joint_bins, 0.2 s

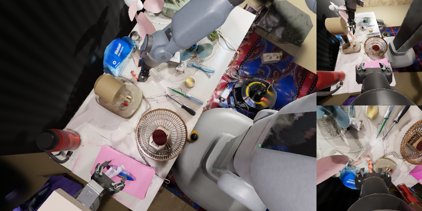R joints 3 66 -85 67 -80 23 -16, 513 -83 94, 28 21 -94, -51 86 4, 66. L joints 48 -31 3 -88 1 0 68, 347 280 210, -4 -47 -88, -100 9 0, 74. Camera 274 124 1071, 9 -14 -99, -84 -55 0

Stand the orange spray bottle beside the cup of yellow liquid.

119 141 126 102 124 124 140 166 128 128 128 128 128 128 128 183
